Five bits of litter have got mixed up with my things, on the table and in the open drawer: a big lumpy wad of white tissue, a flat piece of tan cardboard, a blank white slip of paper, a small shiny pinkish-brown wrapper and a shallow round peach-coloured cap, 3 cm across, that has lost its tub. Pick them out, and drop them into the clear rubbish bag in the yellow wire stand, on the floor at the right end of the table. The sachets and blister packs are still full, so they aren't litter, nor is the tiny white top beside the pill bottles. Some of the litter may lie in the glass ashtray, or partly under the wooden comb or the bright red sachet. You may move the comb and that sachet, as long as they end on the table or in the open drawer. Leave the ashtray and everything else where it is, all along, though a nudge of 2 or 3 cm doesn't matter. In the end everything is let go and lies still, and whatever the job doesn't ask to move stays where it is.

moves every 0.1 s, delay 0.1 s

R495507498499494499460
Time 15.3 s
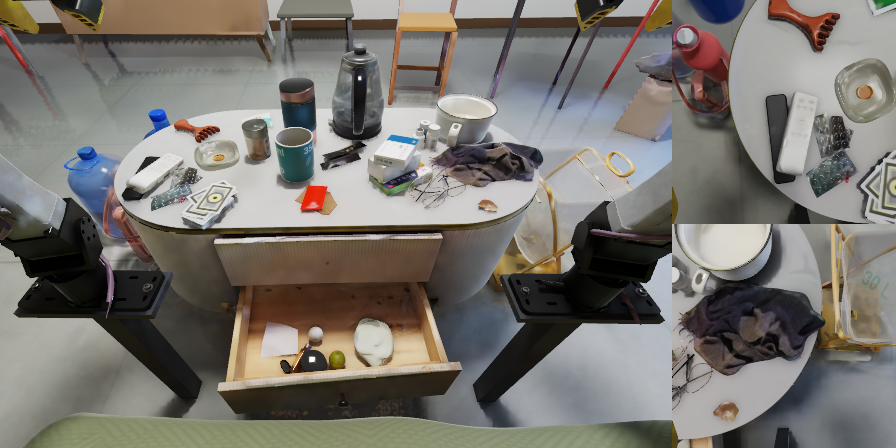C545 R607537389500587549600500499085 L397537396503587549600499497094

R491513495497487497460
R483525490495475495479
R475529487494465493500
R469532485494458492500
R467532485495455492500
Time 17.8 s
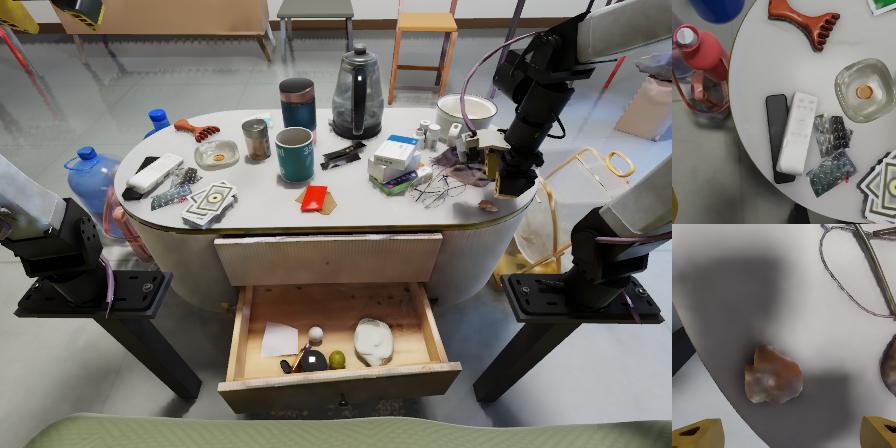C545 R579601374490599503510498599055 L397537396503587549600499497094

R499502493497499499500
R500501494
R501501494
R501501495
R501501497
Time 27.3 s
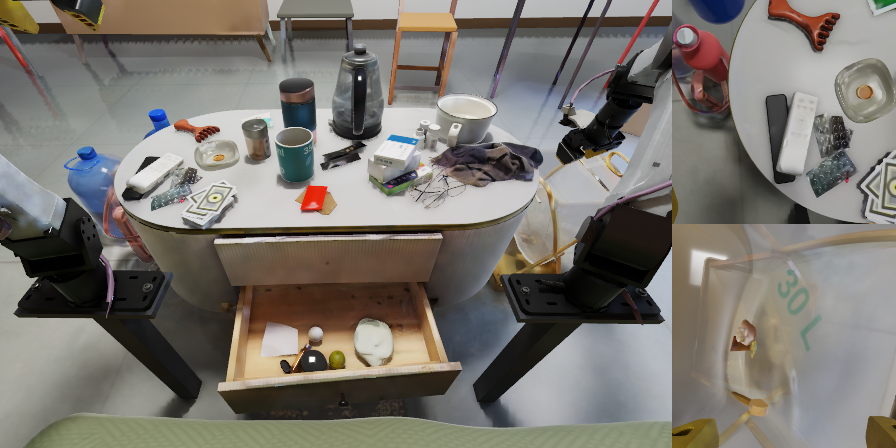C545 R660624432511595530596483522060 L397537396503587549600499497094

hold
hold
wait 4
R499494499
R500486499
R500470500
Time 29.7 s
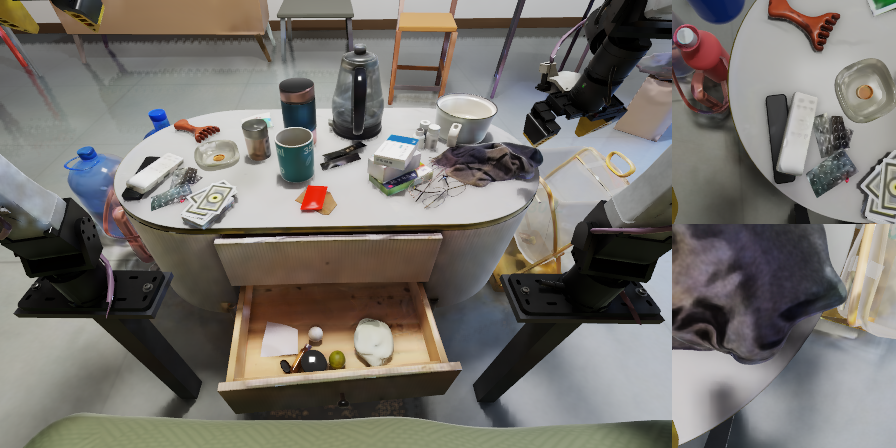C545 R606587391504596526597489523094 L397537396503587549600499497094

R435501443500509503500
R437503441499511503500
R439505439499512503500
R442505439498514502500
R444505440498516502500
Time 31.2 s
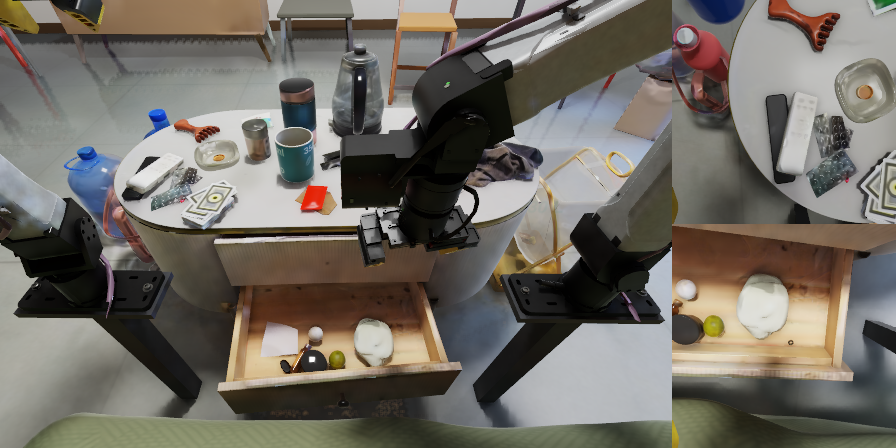C545 R526600327503598521599494513094 L397537396503587549600499497094

R487567499503505506500
R494571503503503505500
R492571504503502506500
R490570505503501507500
R490570506503501508500
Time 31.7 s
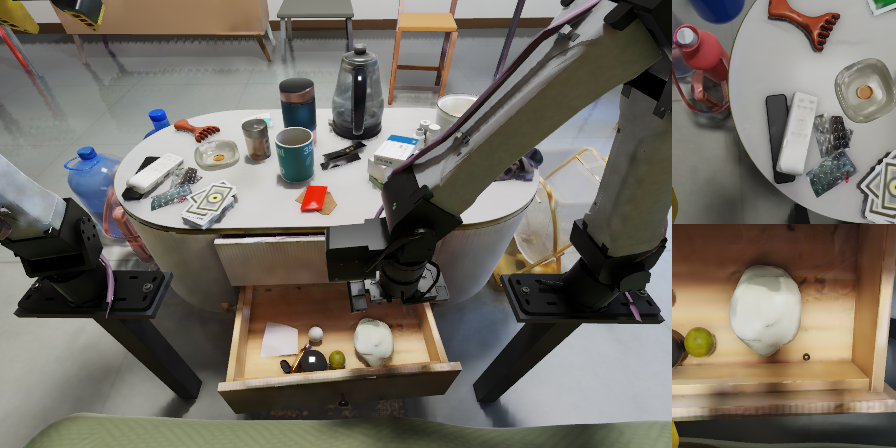C545 R526630326505598521599492510094 L397537396503587549600499497094

R490567507503501508500
R490565507503501507500
R490553506503501507500
R490543507503500507500
R488524507503500507500
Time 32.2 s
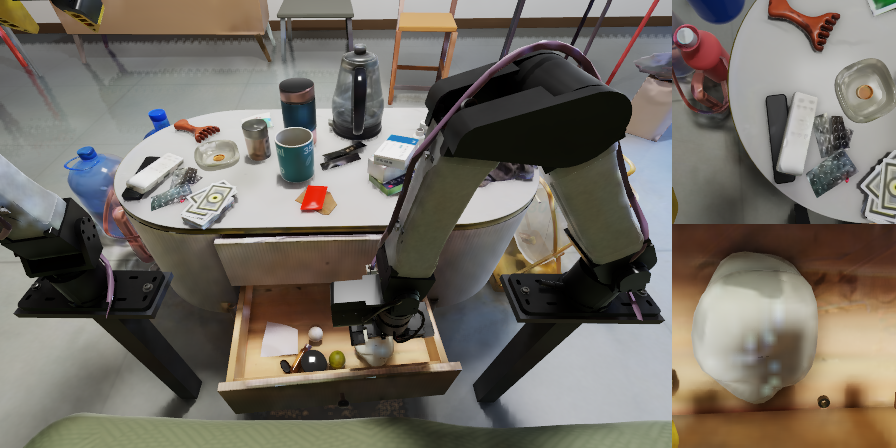C545 R526657326505598521599493510094 L397537396503587549600499497094

R487513506503501507500
R492504506503500505500
R497500506503500503500
R502499506503500500500
R505499506503500499500
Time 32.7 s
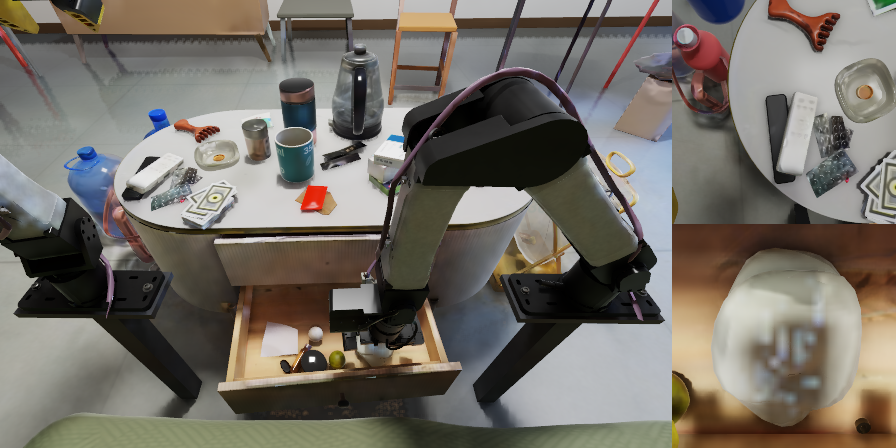C545 R522660327498598521600500509094 L397537396503587549600499497094

R505499506503500499500
R506499506503500499500
R506499506503500499500
R506500504
R505500503
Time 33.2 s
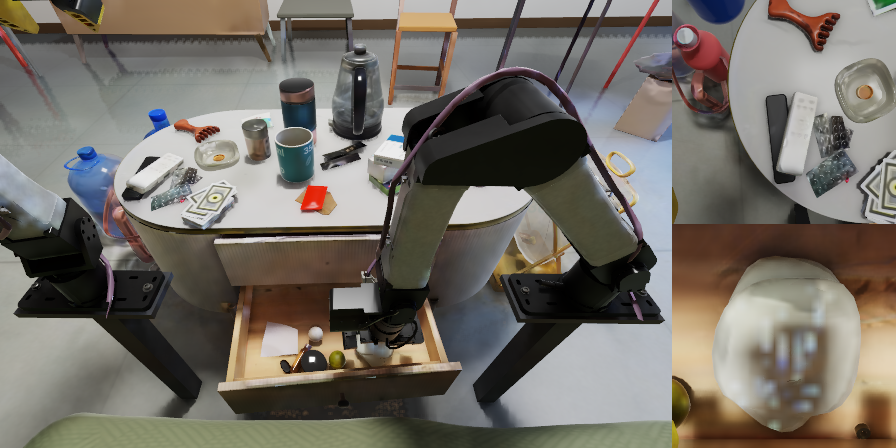C545 R523660328499597523600499509094 L397537396503587549600499497094

R502499501
hold
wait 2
R496507503499504500500
R493515506499508500500
R491524508498510500500
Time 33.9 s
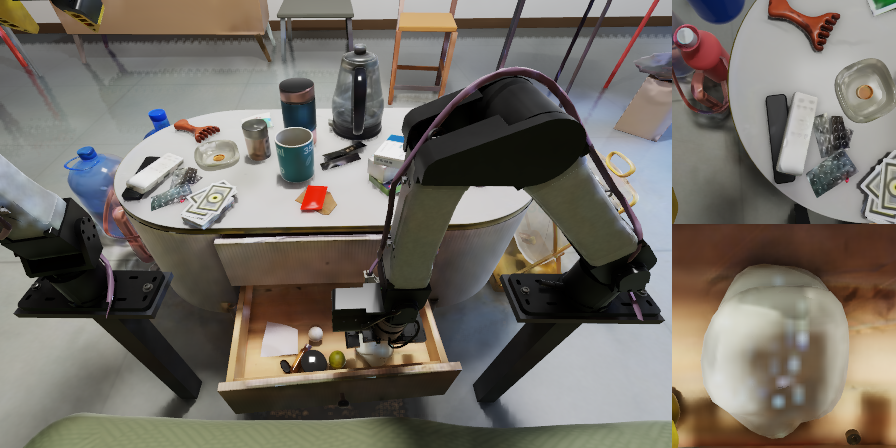C545 R523661329500597524600499508094 L397537396503587549600499497094

R492528507498510500500
R496527504498507500500
R497525502498505501500
R496520500498503502500
R496517500498502502500
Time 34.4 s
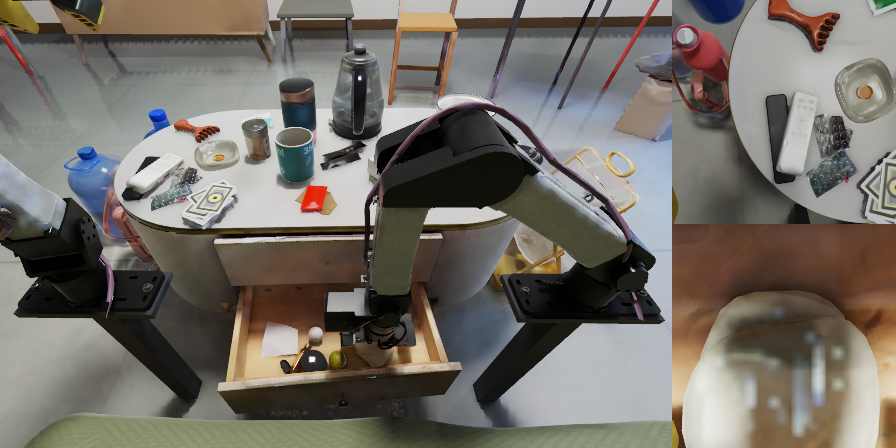C545 R522671332503597524600497500094 L397537396503587549600499497094

R495513499498502502500
R494511499498502502500
R495509498
R497507498
R498505497
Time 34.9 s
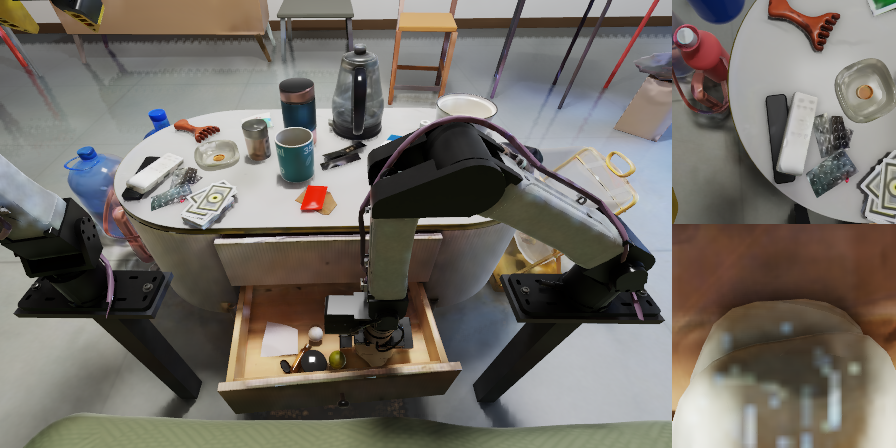C545 R521674333501597524600499500094 L397537396503587549600499497094

R498504497
R499504497498501500495
R499504497498501500495
R500504497498501500491
R500502498498501500491
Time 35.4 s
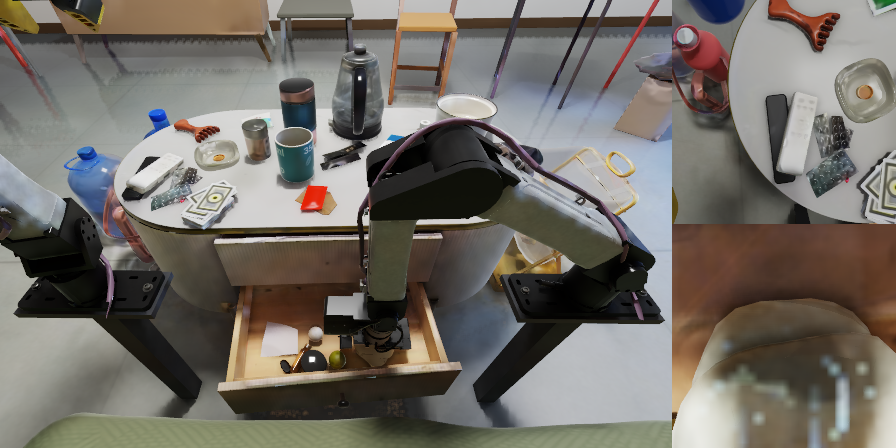C545 R521675333501597523600499499087 L397537396503587549600499497094

R500501499499501500491
R499500499499500500491
R500499499500500500491
R501499500500500500491
R501499500500500500495
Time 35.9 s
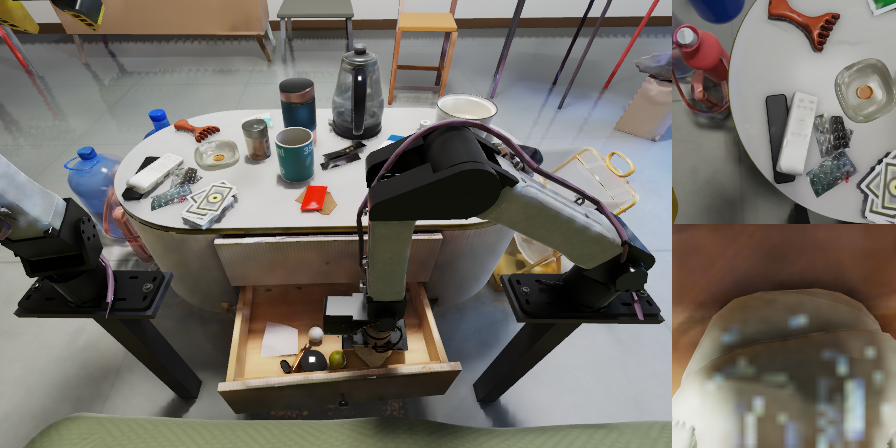C545 R521675332501598522600499499078 L397537396503587549600499497094

R501499500500500499495
R501499500500500499491
R501499500500500500491
R501499500500500500491
R501499500500500499491
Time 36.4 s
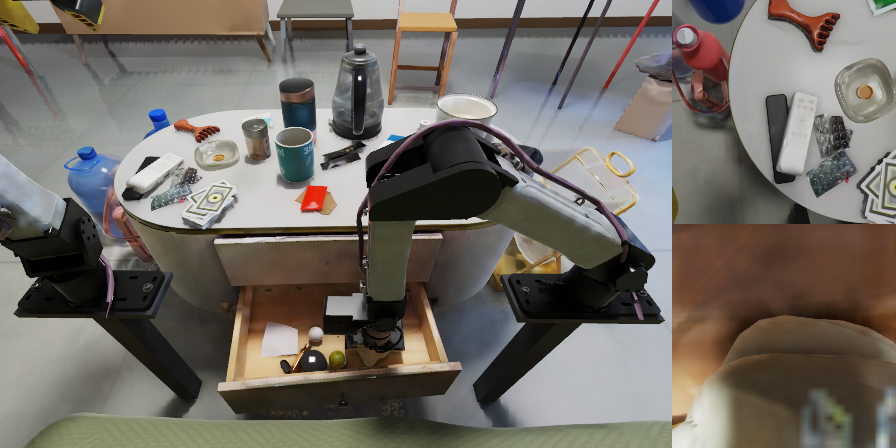C545 R521675332501598522600499499064 L397537396503587549600499497094

R501499500500500499491
R501499500500500500491
R500499500500500500491
R499499500500500500491
R499499500500500500491
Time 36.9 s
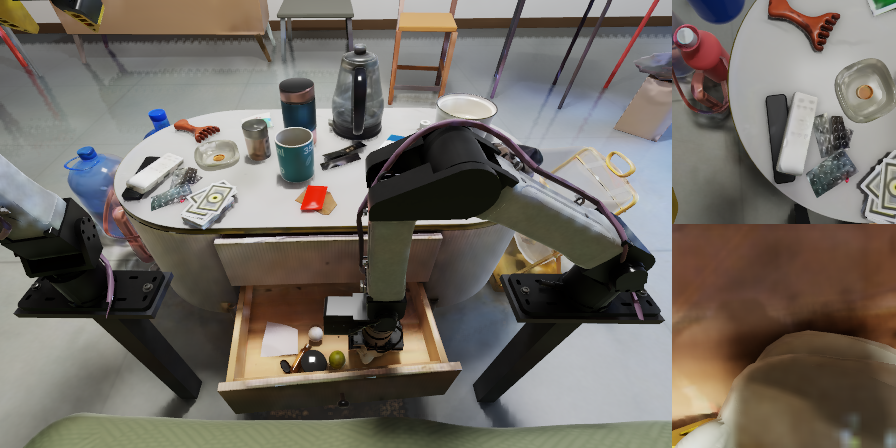C545 R521675332502598522600498499053 L397537396503587549600499497094

R499499500500500500491
R499499500500500500491
R499499500500500501491
R499499500500500501491
R498499500500500501491
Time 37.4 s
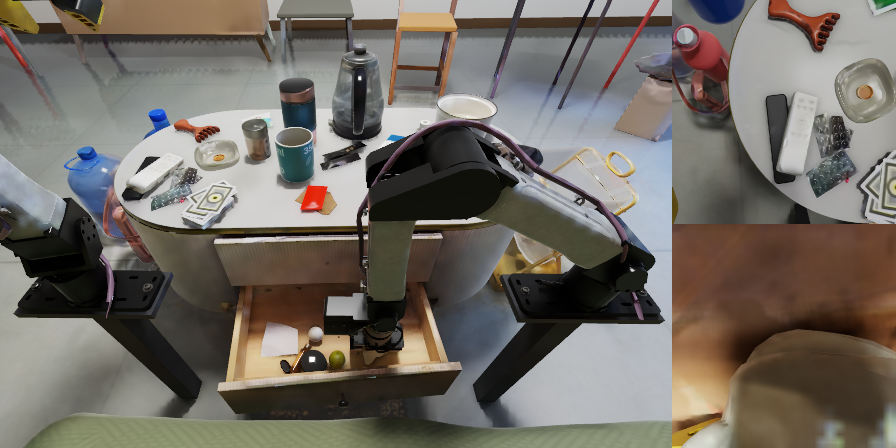C545 R522675332502598522600498499048 L397537396503587549600499497094

R498499500500500501495
R498499500500500501495
R498499500500500501495
R498499500500500501506
R498499500
R498499500
R498499500
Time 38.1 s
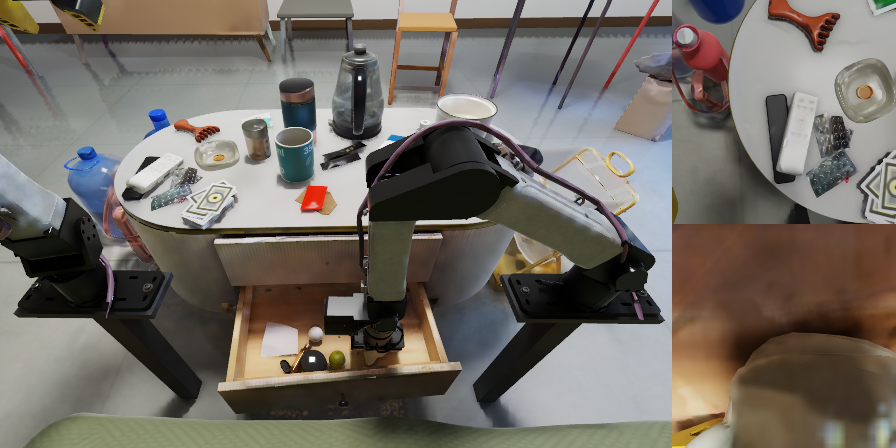C545 R522675332502598522600498499048 L397537396503587549600499497094

R498499500
R498499500
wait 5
R499493500
R499486499
R500470499
R502459498
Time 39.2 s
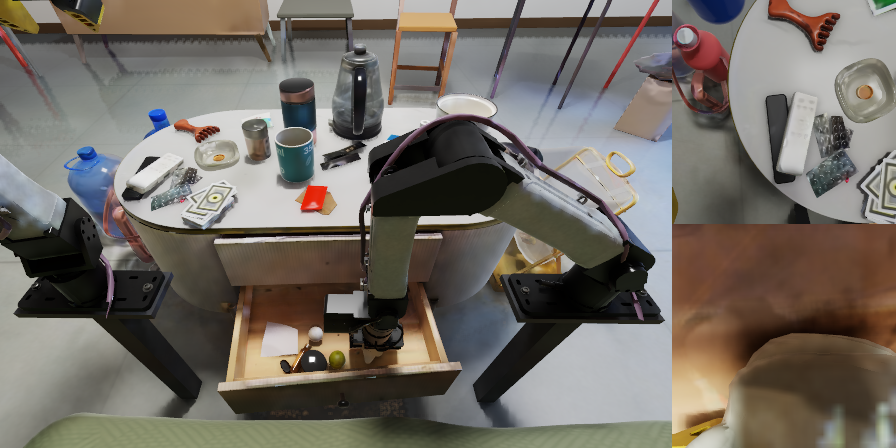C545 R520671332500598522600501498048 L397537396503587549600499497094

R505442496
R506431495500499496500
R510422494500500495500
R513419493500499494500
R519420491500499491500
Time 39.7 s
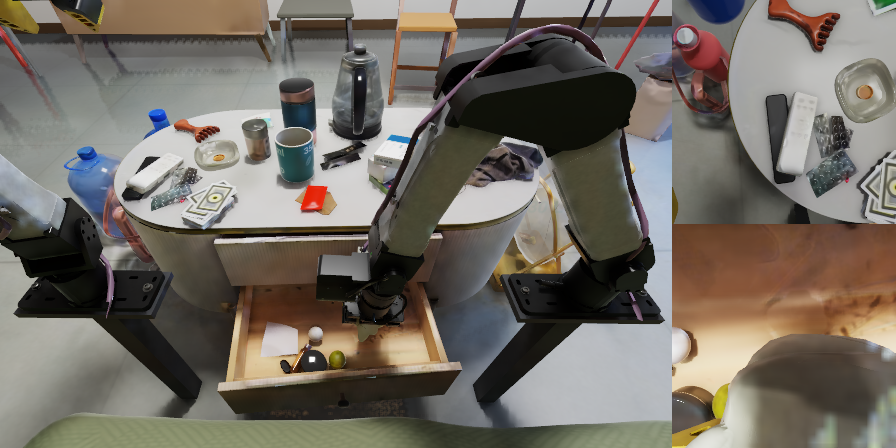C545 R515641332493597522600508497048 L397537396503587549600499497094

R523421491500499489500
R522420492500499489500
R519417493500499490500
R529419500501499490500
R540423507501499490500
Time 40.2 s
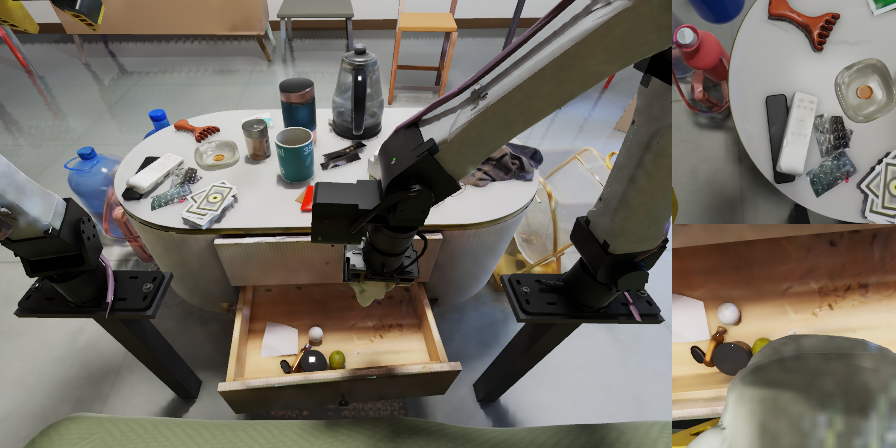C545 R516606330493597522600508497048 L397537396503587549600499497094

R561441523501500489500
R572456536502501488500
R580477548502501488500
R584492549502498488500
R582500549502496489500
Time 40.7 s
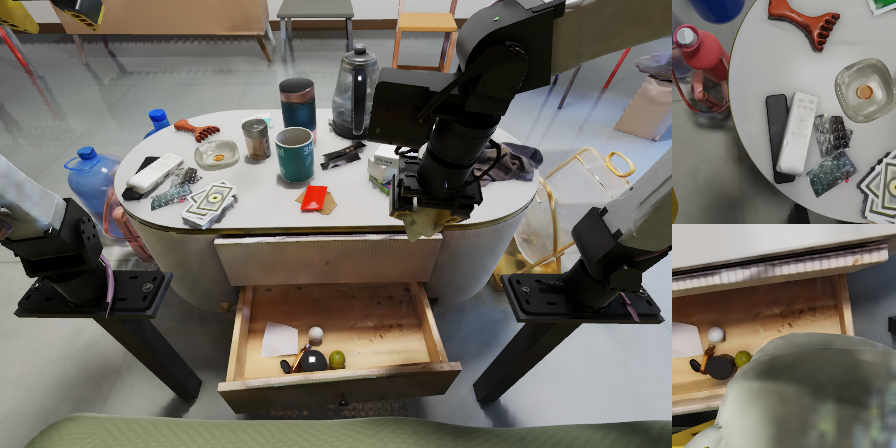C545 R540587344498597523599505489047 L397537396503587549600499497094

R576500549502494491500
R571498549502492493500
R569499549501491493500
R567499548500489494500
R564500548499488494500
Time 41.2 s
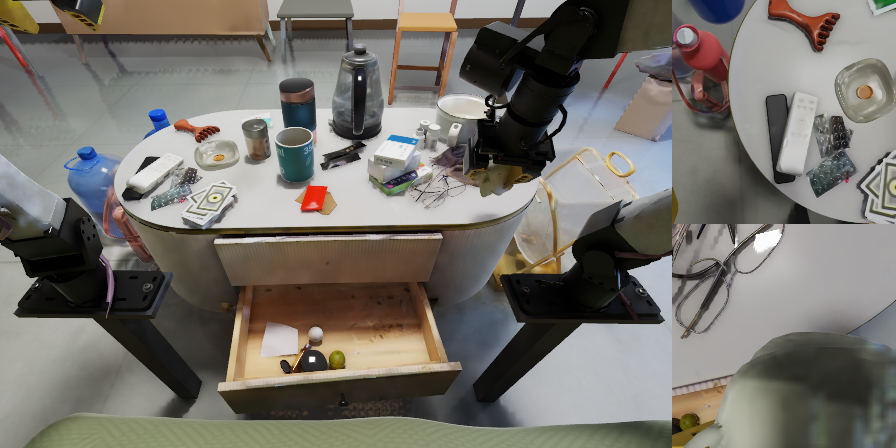C545 R577586367507597525598499478047 L397537396503587549600499497094

R560499550500486496500
R558499554501485497500
R557496559502485498500
R557492565505486499500
R558491568506487499500
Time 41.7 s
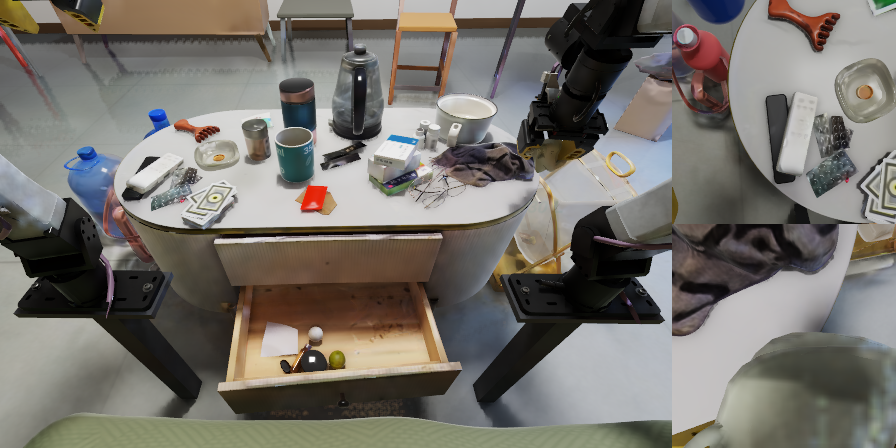C545 R602586382509597521597495478047 L397537396503587549600499497094

R560492568506489499500
R562493568506490499500
R564494566505491499500
R565494565505493499500
R565496564505494499500
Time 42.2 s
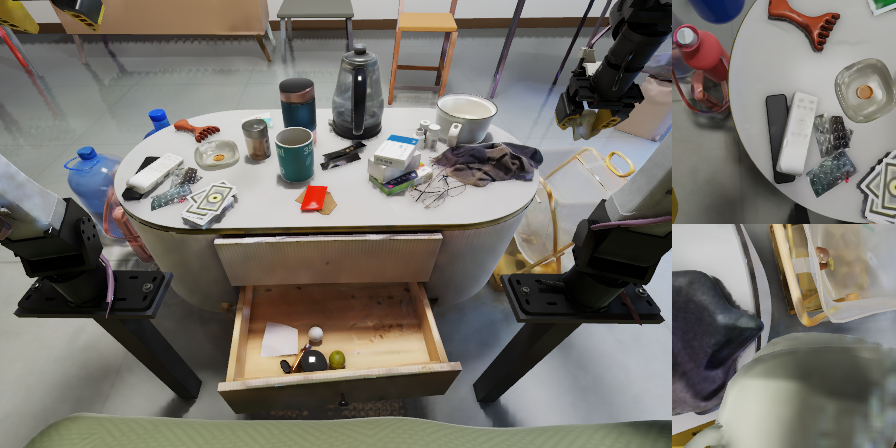C545 R633583409511596526598495479047 L397537396503587549600499497094

R564502561504495499500
R563509557502496500500
R554529548500496500500
R545546540500496501500
R527565526499496502500
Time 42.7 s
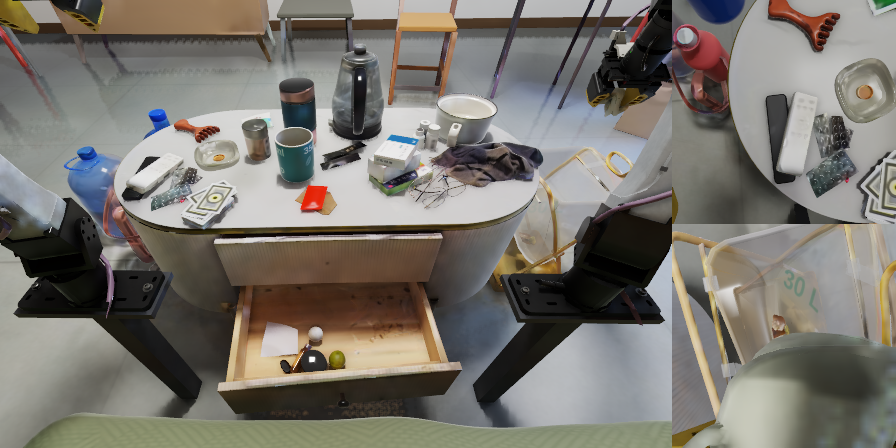C545 R657590427513595528597493478047 L397537396503587549600499497094

R517573521500496502500
R509574517502496500500
R504575514503496500500
R503566513504497500506
R504556514504497499500
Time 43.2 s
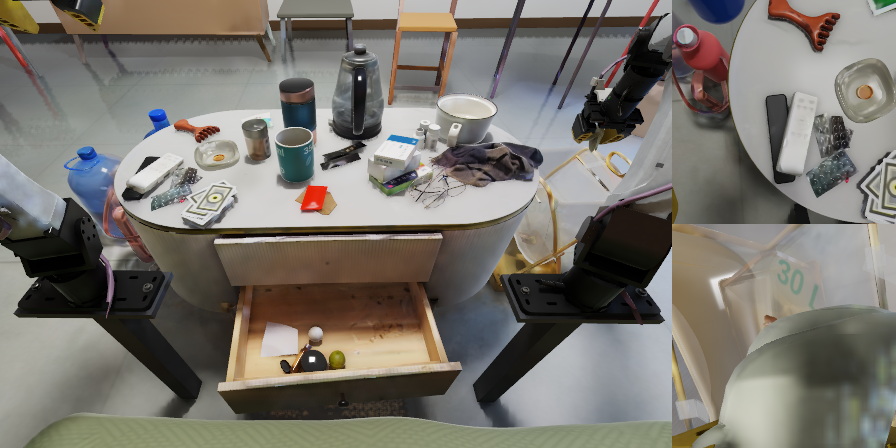C545 R659616428510596525598495480042 L397537396503587549600499497094

R504538514505497499506
R504526513505497499506
R502518510503497500540
R500516507502497500540
R499517504501498501537
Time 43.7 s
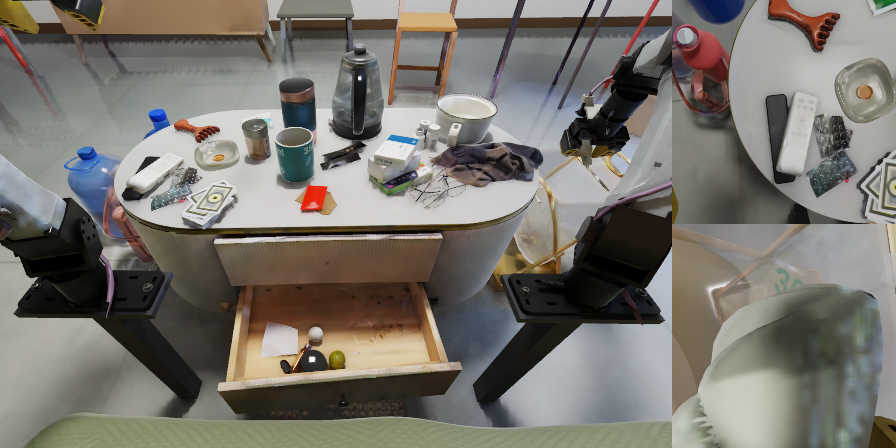C545 R660620431512595529598493480079 L397537396503587549600499497094

R498517503500498501516
R498517503500498502509
R498517502
R498515502
R499509502
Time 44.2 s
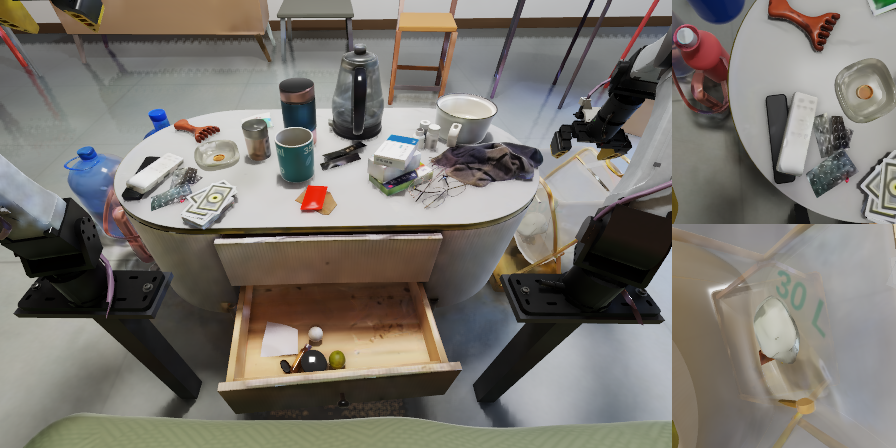C545 R660624431511595529598494481094 L397537396503587549600499497094

R500502502
R500499502
R501498501
hold
hold
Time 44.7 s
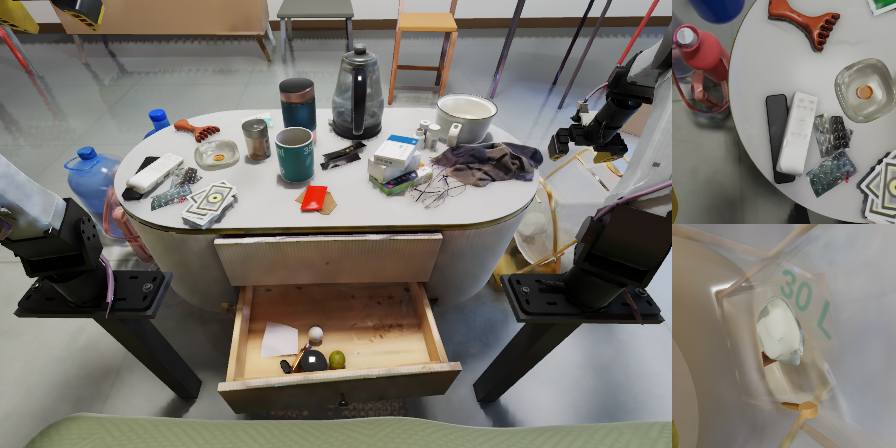C545 R660625431510595529598495482094 L397537396503587549600499497094

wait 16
R500492500
R500485501
R500468501
R502451503
R500427503
R499409502503500498500
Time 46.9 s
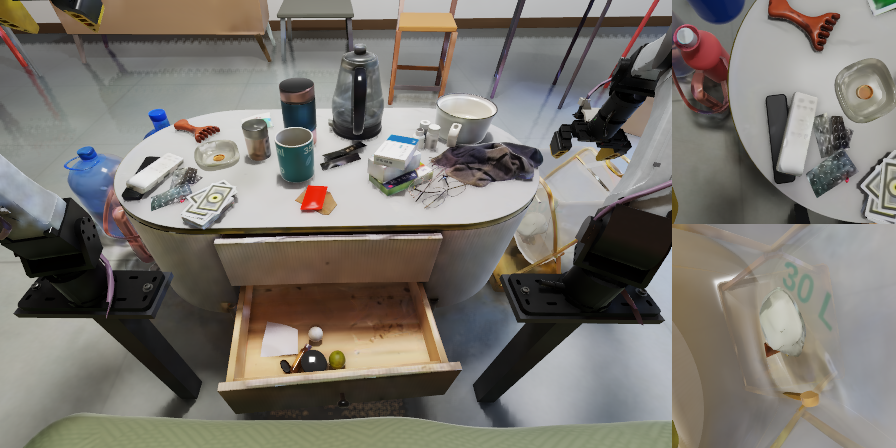C545 R660617431509596527598496482094 L397537396503587549600499497094

R482404491502497498500
R465410480500494499500
R441438464497487501500
R424463458496480501500
R412489452495477502500
